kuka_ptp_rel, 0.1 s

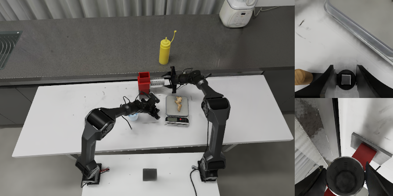R joints 4 122 -91 65 50 36, 500 -102 113, 36 73 -57, -81 -6 -59, 50. L joints -39 115 -66 -63 13 73, 344 -48 31, 35 -53 -77, -82 -57 2, 25. Camera -162 13 983, 53 -1 -85, -3 -100 -1

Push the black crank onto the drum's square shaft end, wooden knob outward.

R: PTP_REL {A1 0.80, A2 0.04, A3 -0.03, A4 0.10, A5 -0.62, A6 0.38}
R: GRIP(7.8)
L: PTP_REL {A1 1.15, A2 -0.27, A3 -0.22, A4 -0.58, A5 1.26, A6 -2.46}
L: GRIP(0.0)
